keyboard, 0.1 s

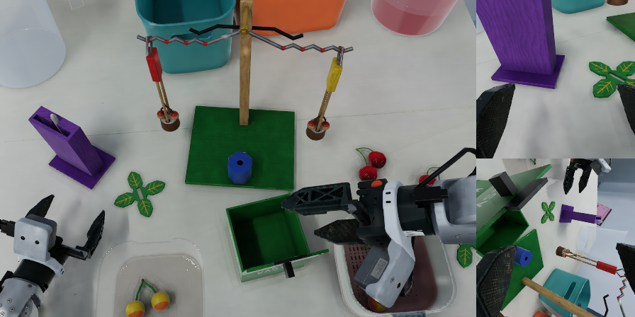R 80 453 154, -82 57 12, -55 -82 12, 80. L -257 626 229, 25 23 94, 96 9 -27, 82. Camera 682, 0 89 45, 100 0 0

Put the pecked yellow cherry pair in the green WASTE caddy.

R> d11 f7 k2 e2 l3 x9
